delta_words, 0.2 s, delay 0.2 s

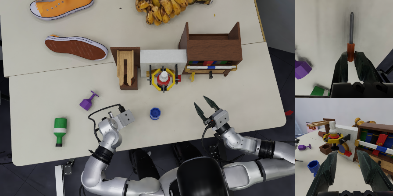R 192 901 167, -59 9 80, 81 0 59, 38. L -129 1058 95, 7 99 12, 49 7 -87, 13. Camera 1106, 0 98 20, 100 0 0

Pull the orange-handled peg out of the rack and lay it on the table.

R right 0 tipaway 0 open 1 L right 1 down 14 near 11 tipnear 4 ccw 2 close 13
